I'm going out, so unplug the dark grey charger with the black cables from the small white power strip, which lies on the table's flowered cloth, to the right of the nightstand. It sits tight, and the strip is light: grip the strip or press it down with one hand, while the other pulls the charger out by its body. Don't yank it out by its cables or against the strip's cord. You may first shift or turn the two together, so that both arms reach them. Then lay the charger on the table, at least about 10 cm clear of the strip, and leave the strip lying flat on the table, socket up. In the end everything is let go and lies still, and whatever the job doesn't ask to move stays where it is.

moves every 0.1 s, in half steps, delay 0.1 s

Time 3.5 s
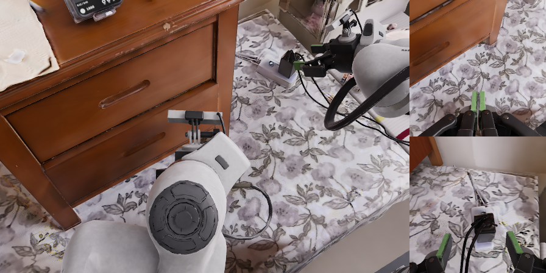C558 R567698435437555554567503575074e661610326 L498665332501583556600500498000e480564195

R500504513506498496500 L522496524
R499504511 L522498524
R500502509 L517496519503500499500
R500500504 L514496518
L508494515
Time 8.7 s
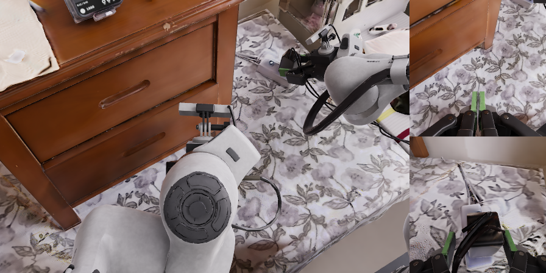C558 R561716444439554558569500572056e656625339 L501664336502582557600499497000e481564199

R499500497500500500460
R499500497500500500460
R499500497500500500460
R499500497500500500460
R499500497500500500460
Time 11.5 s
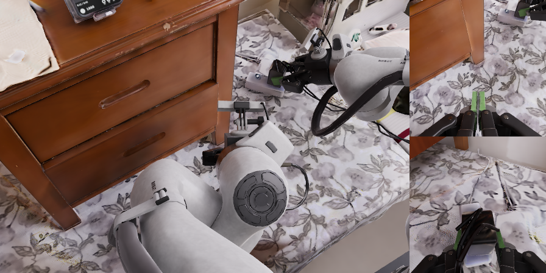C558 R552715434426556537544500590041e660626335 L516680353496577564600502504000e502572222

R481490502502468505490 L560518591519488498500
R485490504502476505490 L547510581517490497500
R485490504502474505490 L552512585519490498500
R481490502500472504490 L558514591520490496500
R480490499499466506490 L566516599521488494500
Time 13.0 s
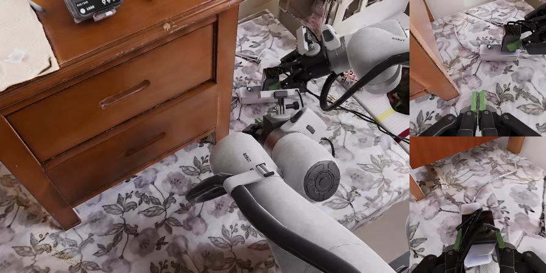C558 R546716427417556501501500600041e660633337 L535701385483563576598505518000e532610240

R485500508498492504490 L541518600517490493500
R488500507498494504490 L538522610517490493500
R488500507 L535512593514492494500
R488500507 L531512591514494494500
R489500508 L527506586514494494500
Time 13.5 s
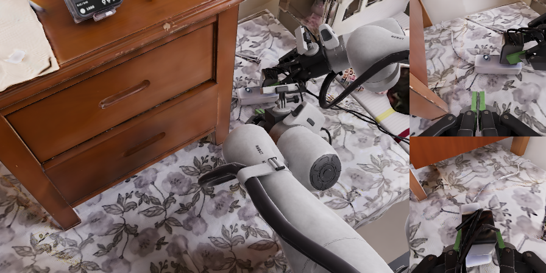C558 R545716427416555499499501600041e659634337 L536709397478559578597505524000e534625247

R492500507 L526500584515492492500
R494500508 L523494580515494492500
R495500506 L525490572512494493500
R497500505 L528482556511496492500
R497500505 L529478550511498492500
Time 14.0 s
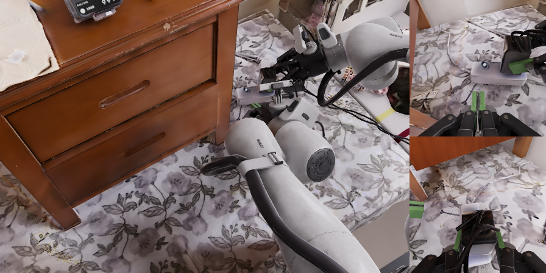C558 R544716428416554497497501600041e659635338 L535715405474556579596505528000e533636253

L529472545511498492500
L527472544511498492500
L526472544511496492500
L526474544509496491500
L526474544509498491500
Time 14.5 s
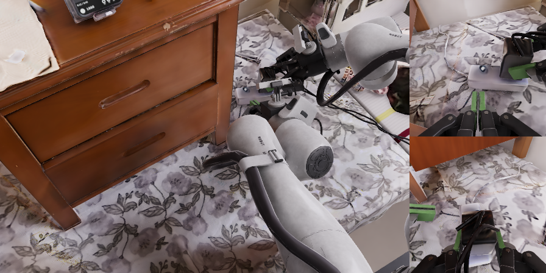C558 R544716428416554497497501600041e659635339 L534716409473554580596505529000e531641255

L525472539509498491500
L525468535509498491500
L526466528509498491500
L530464526506500492500
L529464523506500492500
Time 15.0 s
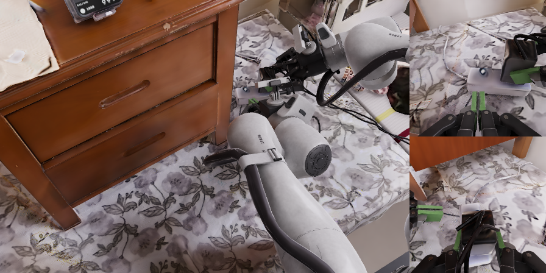C558 R544716428416554497497501600041e659635339 L534718411473553580595504530000e530643257

L529462523506500492500
L522466519506500492500
L514478513503500495500
L505492507
hold
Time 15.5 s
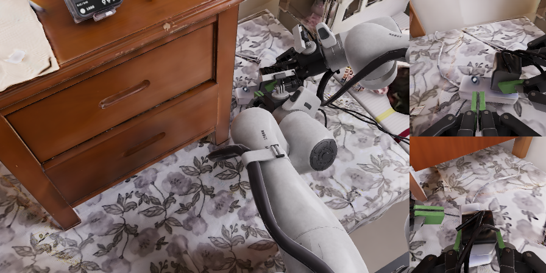C558 R544716428416554497497501600041e659635339 L538713414475552582596500530000e529643258

hold
L500504496
L502504496
L502504496
L502504496
L502504496
L500502496
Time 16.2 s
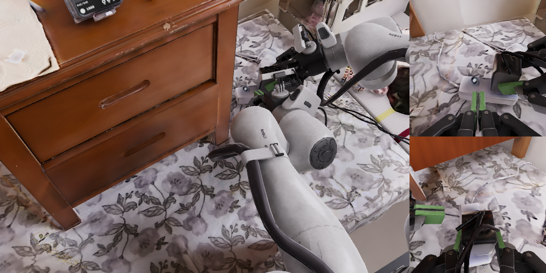C558 R544716429416554498498501600041e659635339 L538713414475552582595500530000e529643259

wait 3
L490506520
L483514540
L479520557
L480524564
L486526560
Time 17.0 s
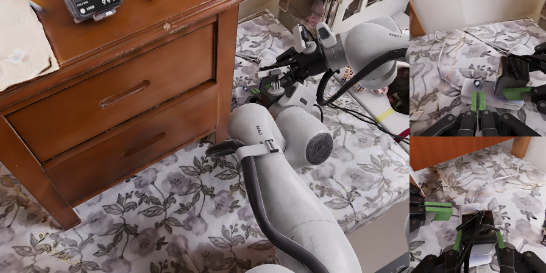C558 R544716429416554498498501600041e659635339 L534714419474552581595499531000e526646262

L495528547
L503530535
L509522522
L513522515
L511520510
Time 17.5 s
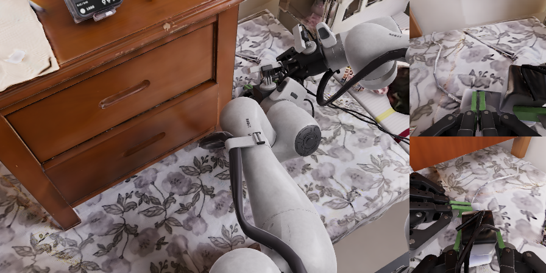C558 R544716429416554498498501600041e659635339 L532719424474553581595500531000e520651268

L509518509e482510514
L505518507e482510514
L503518508
L501518507
L501518507
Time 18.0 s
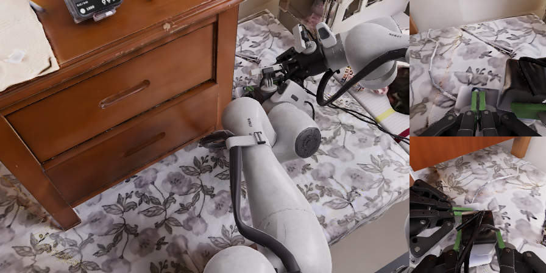C558 R544716429416554498498501600041e659635339 L533721425475553581595499530000e518652269

L500518504
L500518504
L501518503
L501518503
L501516503
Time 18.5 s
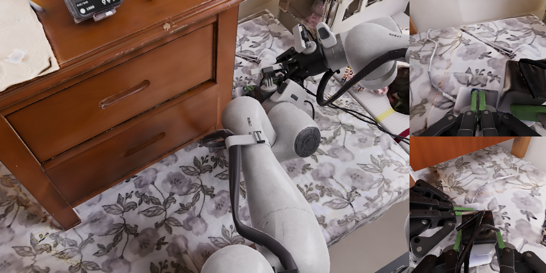C558 R544716429416554498498501600041e659635339 L533721425475552581595499530000e517653269

L499516502
L500518500
L500516500
L499516497
L499516497
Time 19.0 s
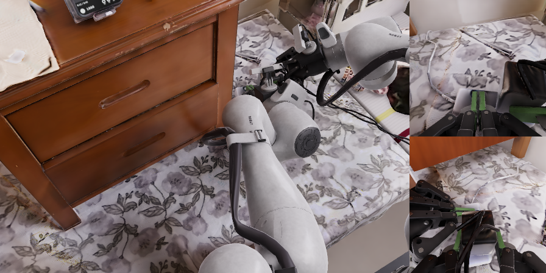C558 R544716429416554498498501600041e659635339 L533721426475552582595499530000e517653270

L499516497
L499516497
L499522497
L499530497
R501492498 L499530497
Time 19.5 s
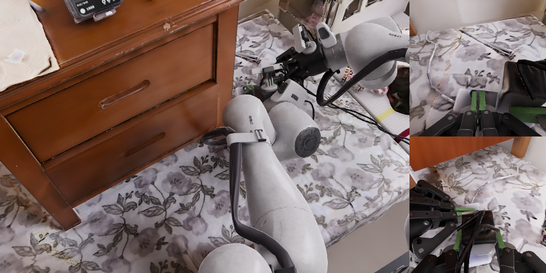C558 R544716429416554498498501600041e659635339 L534721426475552582595500530000e517653270

R501484498 L499530497
R501476498 L498530495
R501468498 L498530495
R501458498 L497528492
R499448497 L497530492
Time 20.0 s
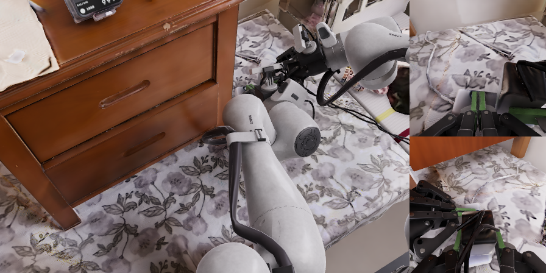C558 R544716429416554498498500600041e658635339 L534721426475552582596499529000e516653270

R499448497 L497530492e493502505
R497442496 L495530493e493500505
R497438496 L493530492
R495434496 L492530489
R495430493 L490532488
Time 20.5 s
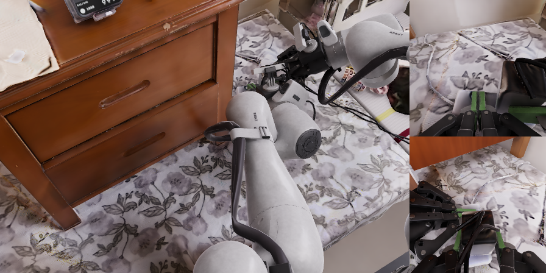C558 R545714429417556498497499600041e659633338 L535720427475550583596500529000e515653271

R495426493 L491532487494498499500
R495436491 L491530487
R497454488 L491530487
R495468487495500502490 L491530487
R494472486494500504490 L491530487
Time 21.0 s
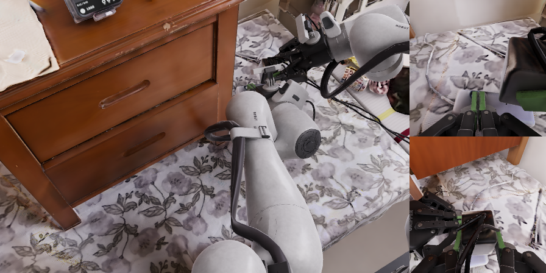C558 R545708430417555500498498600041e659631337 L534721427475550583596500529000e515653271

R494474486494500504490 L491528487
R494474488494500504490 L491528487
R496476489495500502490 L491530487
R498482495 L491530487
R499492497 L491528487
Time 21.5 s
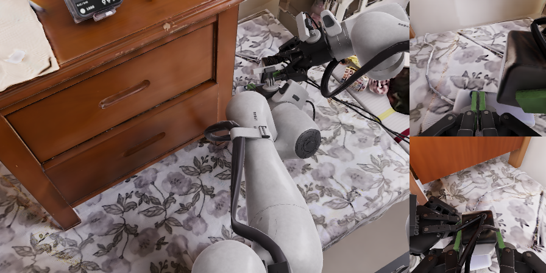C558 R544705428416554498498500600041e660630336 L534721427475550583596500529000e515653271

L491530487
L491528487
L491530487
L491528487
L491528487
L491530487
L491528487
L491528487
L491530487
L491530487
R519502483500502487490 L494502481
R537502465501504471490 L495474473
R553502450500506460490 L504458451494500499500
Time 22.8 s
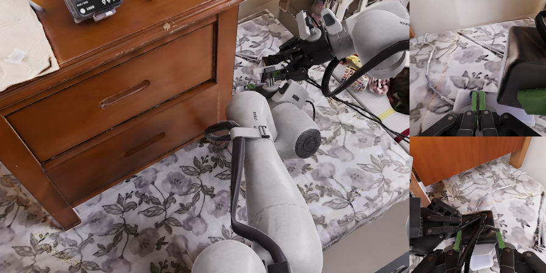C558 R545704427417556498498502600041e659626335 L534721427475550583596499529000e517651270

R564502442500508453490 L513442428493502501500
R568504442503508453490 L520428414493504501500
R570508443503508453490 L524424400493506501500
R569512445503508453490 L521424392491506500500
R568512446502510454490 L516432385489506499500
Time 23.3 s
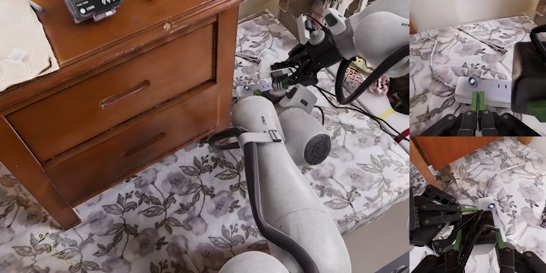C558 R553704418432573499502503600041e656609330 L539715416477553582596499528000e525642262

R557508461504508464490 L505446402491504500500
R556510463504508464490 L499448402491506500500
R555510464504508464490 L495446400489508499500
R556510463503510462490 L496442394489510499500
R548508470502508468490 L493444410492508498500
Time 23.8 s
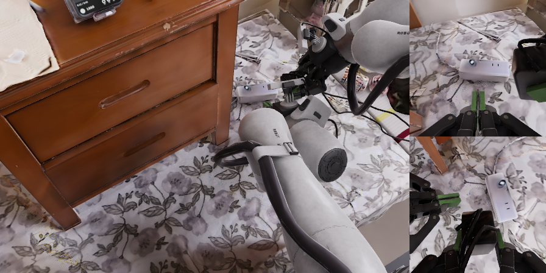C558 R560705412448585499506504600041e649594325 L543710401479557580597500525000e532629251

R550508471503508466490 L484442405490508497520
R550510471501508465490 L471438404490510497520
R553514468500510462490 L461432397487512498517
R544512474502508468490 L462438413490510497508
R544514474501508467490 L454434411489510499519
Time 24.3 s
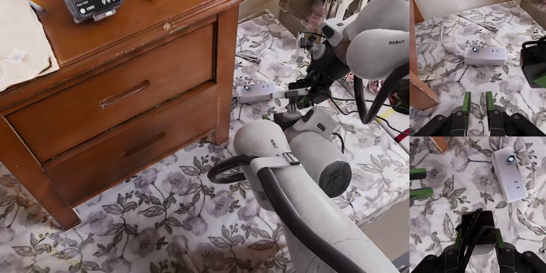C558 R566707406463593500512505599041e640584321 L542705388484561577598500520020e533615243

R543516476500508464490 L449434408489512499520
R548518474499508462490 L441432402487512498518
R543516481499506466490 L448440415490510497508
R545516480499506466490 L447442412488512497519
R548518479497508465490 L447442408488512497519
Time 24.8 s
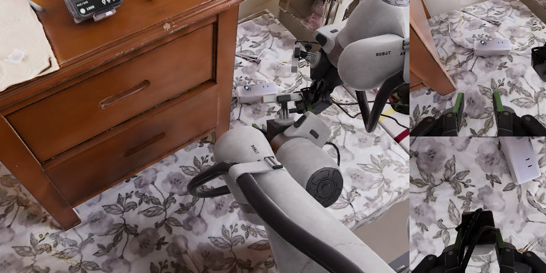C558 R570709401479598498517505598041e630577318 L536697377488566574599501515042e528600236

R550522475496510462490 L442440399488514497517
R543518481498508468490 L450450411490512497507
R543516481498508468490 L450452407488512497518
R546516478497508465490 L449454404487512496518
R550520475497510461490 L445450398487514496518
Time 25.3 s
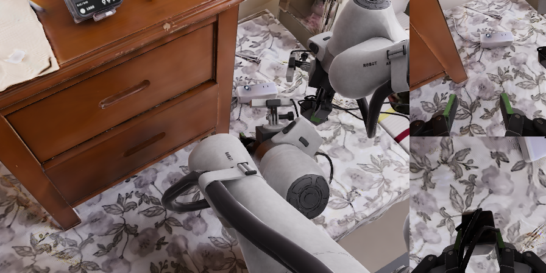C558 R575712397497600495523506597041e622574318 L529689365492569572600502509066e519587229

R555524469496512454490 L447454399486514493521
R560526464494512448490 L451462400486512493511
R561530465493512446490 L463480420488510492509
R556530472492512447490 L474496439489508495500
R545524486495510460490 L482506455491506496500
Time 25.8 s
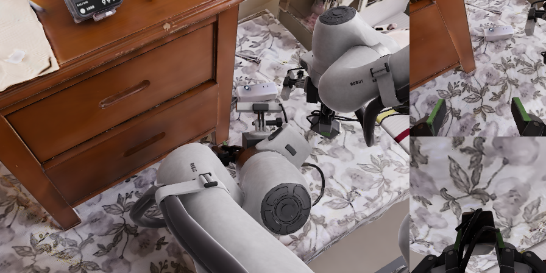C558 R584716388525596488532503595041e615574321 L523681355497573569600501504086e509576222

R533528496495506469490 L484508468495504497500
R526534501496504476490 L486506473
R522538504495504478490 L486504478
R517536506497504483490 L489504481
R513534511495502487490 L493502488
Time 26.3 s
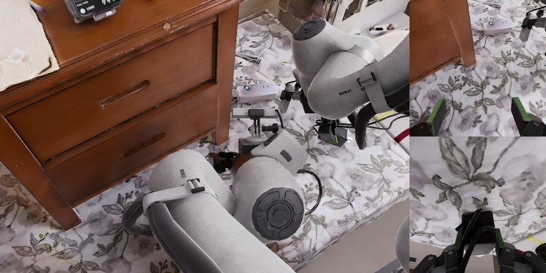C558 R587719385540590484535500594041e612576325 L522682351498574567600501503086e505574221

R512532512497500488490 L496500494
R512532512497500488490
R511534510497500488490
R511534510497500488490 L503498504
R510530512498500490490
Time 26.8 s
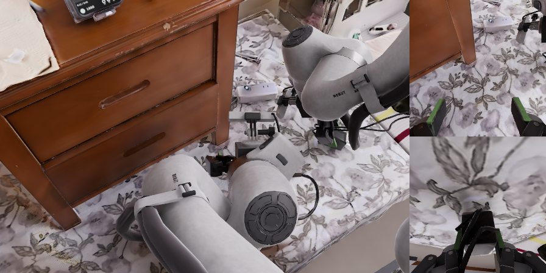C558 R588723384545587482536501593041e612580330 L521682350499575567600499502086e504573221

R509524513499500493490
R509518513
R512514512
R512514512
R512514512
